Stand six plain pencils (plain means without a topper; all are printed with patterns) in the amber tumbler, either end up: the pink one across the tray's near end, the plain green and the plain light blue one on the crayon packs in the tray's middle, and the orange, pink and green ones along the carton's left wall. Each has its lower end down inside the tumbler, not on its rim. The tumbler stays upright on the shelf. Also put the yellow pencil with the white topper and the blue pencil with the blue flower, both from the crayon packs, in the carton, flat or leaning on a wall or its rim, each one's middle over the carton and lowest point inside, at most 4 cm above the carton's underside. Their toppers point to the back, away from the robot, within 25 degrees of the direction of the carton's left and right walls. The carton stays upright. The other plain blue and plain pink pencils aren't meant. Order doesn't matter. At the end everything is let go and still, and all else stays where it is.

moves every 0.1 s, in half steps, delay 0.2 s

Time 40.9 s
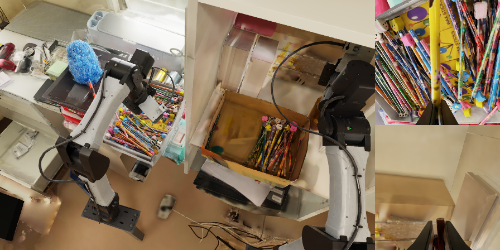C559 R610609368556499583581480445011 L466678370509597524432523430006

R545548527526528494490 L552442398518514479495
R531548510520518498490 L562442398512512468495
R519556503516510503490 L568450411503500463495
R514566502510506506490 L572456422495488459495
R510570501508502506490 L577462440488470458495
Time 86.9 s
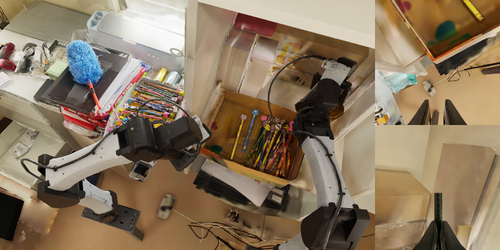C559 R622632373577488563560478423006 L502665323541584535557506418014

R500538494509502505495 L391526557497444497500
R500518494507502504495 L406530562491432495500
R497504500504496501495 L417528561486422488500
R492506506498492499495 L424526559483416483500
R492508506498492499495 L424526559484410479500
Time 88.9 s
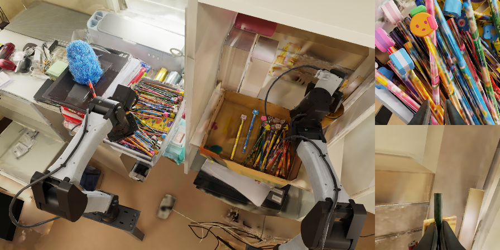C559 R622641374578490562560480422006 L447696354496597524589493545014

R495508503 L494488510509494502500
R496508502 L494488510510494501500
R495508503 L494488510510494501500
R493508502 L494488510509494502500
R493508502 L492486509509494502500
R495508503 L492486509509494502500
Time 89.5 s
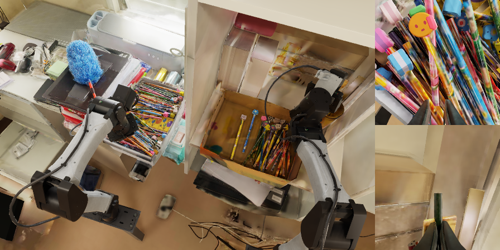C559 R622641374578490562560480422006 L447697354496597523589493545014

R496508502 L492486509509494502500
R493524496 L495502509499494502500
R489542491 L495520509490492502500
R491536492498496499527 L495524509489494504500
R494514492501496498527 L494520508492494504500
R488490487503498503519 L493516505495496503500
R481488479499500504500 L492522506492496504500
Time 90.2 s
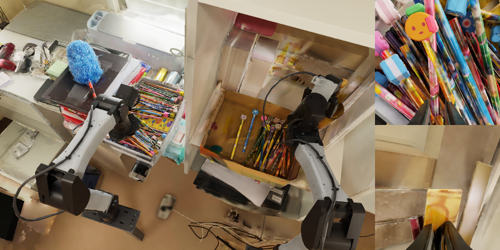C559 R622647373578492562560478423021 L447700355495598518588496546014

R459480462495502509500 L492526506489496504500
R440470450494502513500 L492532506488496505500
R423456445494490516500 L492532506489496507500
R417444443497480516500 L492532506490496505500
R410444442499464520500 L492528506493496505486
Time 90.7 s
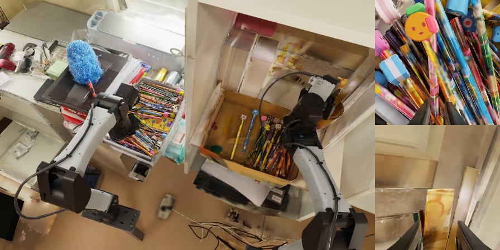C559 R615643368577495564562479424031 L447700355495599516588497547014

R402452446498450521500 L492528506493496505486
R396466443496442523500 L494522508493498505494
R393476438492440525500 L495526506492498504495
R396490431489440525500 L497516503493498502495
R401498425488442527500 L497510497492498504495
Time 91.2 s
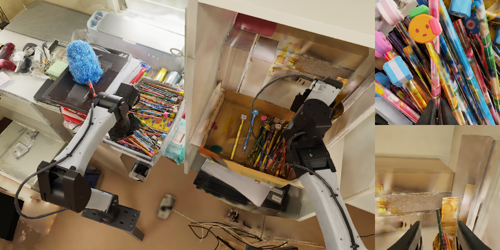C559 R597629355560501580580490441031 L446700355494599516588498547006

R424510438486454522500 L501490490492498504495
R441516455487464518500 L506470487493498502495
R466520482489478509500 L508450478493498502495
R481520497492488504500 L509434474
R488514505494494500500 L507440480
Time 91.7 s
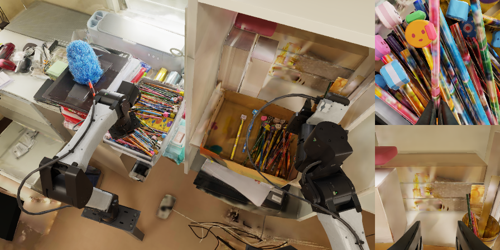C559 R584624341535507593594501465031 L447700356493599514588499548006

R490510505 L501454480
R492508504 L497474485
R490506505 L498484487
R490506505 L498488493
R490506505 L500488497
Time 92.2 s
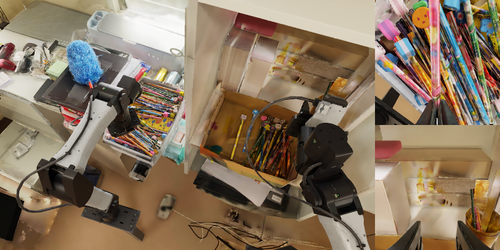C559 R582625340532510594595501468031 L448691353493599512588500548006

R490506505 L500488500
R490506505 L500486500
R490506505 L500486500
R490506505 L500486500
R493506505 L500486500
R495506503 L502486501
R496506505 L500488500
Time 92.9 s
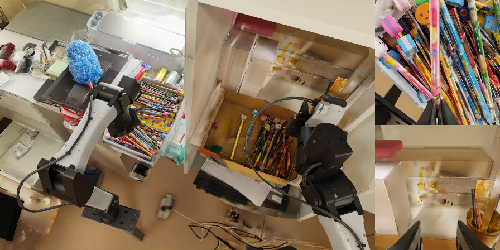C559 R582625340531510594595501468031 L448691352493599511588501548006

R497506503 L499490502
R497506503 L499490502
R497506503 L499490502
R497506503 L499492502
R497506503 L499492502
R497506503 L499492502
R497506503 L499492502
R499506504 L499492502
R500506503 L499492502
R500504503 L497494500
R500504503 L497496500
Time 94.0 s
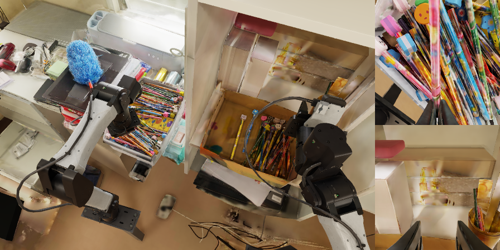C559 R581625340530511595595501469031 L449690352493599512588500548006

R500504503 L496498499
R500504503 L497498500
R500504503
R500504503
R500504503 L497498500
R500504503 L497498500
R500504503 L497498500
R500504503 L497498500
R500504503 L497498500
R482498490503492500500 L509490505513508498495
R463494479506484500500 L521482510523516491495
R425488447513466500500 L541464492540532481495
R401474419521452502500 L552452473549546473495
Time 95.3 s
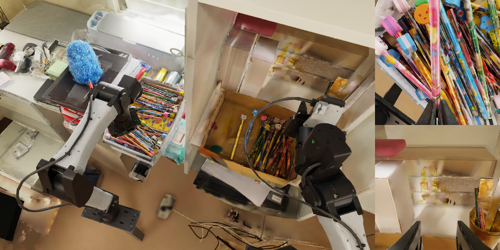C559 R580626340528511595596501471031 L449689353493599514588499547006

R386466396527440505500 L562444455556558471495
R384462389530434505500 L566442453558564468495
R382470392530430505500 L570446457560568469495
R378478397529428503500 L571448463560568469495
R380482401527428505500 L572446464563570469495
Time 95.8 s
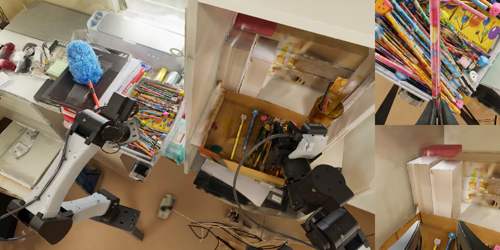C559 R557624322491501600599506509031 L457679343516589543596476515006

R384480399526428506500 L572440464566570469495
R414478419522444508500 L575434461569570472495
R440480438519460506500 L575428458570570470495
R474480465516480506500 L580428461570570470495
R493482484512490505500 L582426462571568469495
